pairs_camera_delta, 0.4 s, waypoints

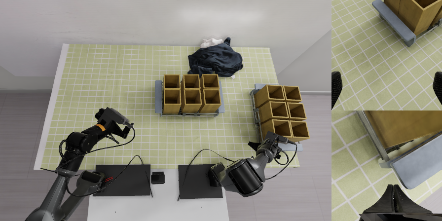R 497 207 927, 32 23 92, 83 39 -39, 0. L -189 34 761, 37 -29 88, 82 55 -16, 99. Camera 982, 4 -35 -94

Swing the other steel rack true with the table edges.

R: position x=+0 y=-15 z=+6 rotation rx=-0.1 ry=+0.2 rz=+0.0 | L: position x=+0 y=+0 z=-1 rotation rx=-0.4 ry=-0.1 rz=+0.2 grip=+1
